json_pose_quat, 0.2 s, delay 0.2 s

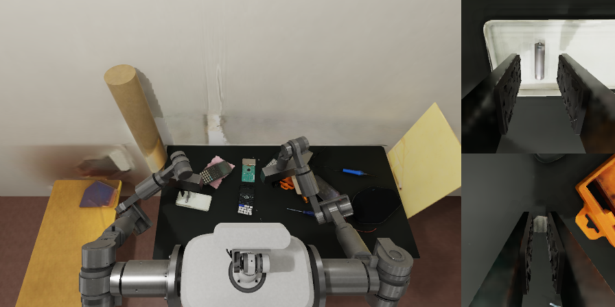R 495 -194 44, 0 0 -100, 31 -95 0, 10. L 439 244 51, -6 1 -100, -22 -98 0, 27. Camera -118 48 1316, 53 -1 -85, -1 -100 1
{"right": {"position": [0.495, -0.194, 0.044], "rotation": [0.000, -0.988, -0.155, 0.002], "gripper": 0.010}, "left": {"position": [0.439, 0.244, 0.051], "rotation": [0.002, -0.994, 0.109, 0.031], "gripper": 0.027}}

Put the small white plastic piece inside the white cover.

{"right": {"position": [0.491, -0.179, 0.046], "rotation": [0.006, -0.989, -0.151, -0.004], "gripper": 0.006}, "left": {"position": [0.442, 0.246, 0.062], "rotation": [-0.002, -0.994, 0.104, 0.031], "gripper": 0.023}}
